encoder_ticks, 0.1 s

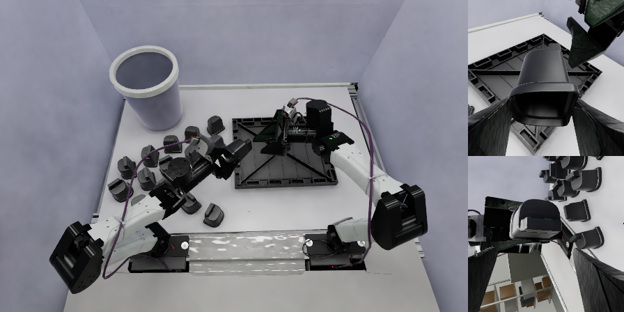R joints 20 77 57 -8 -52 58, 267 -43 266, 24 92 -31, 8 -33 -94, 85. L joints -43 55 24 32 5 -12, 243 53 243, 67 -74 1, -73 -66 21, 61. Camera -169 45 960, 49 0 -87, -2 -100 -1
2277,2920,2695,1957,1454,2710,85,1557,2669,2316,2409,2106,1912,61

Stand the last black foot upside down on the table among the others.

2314,2968,2724,2044,1385,2829,86,1566,2672,2301,2529,2135,1939,20
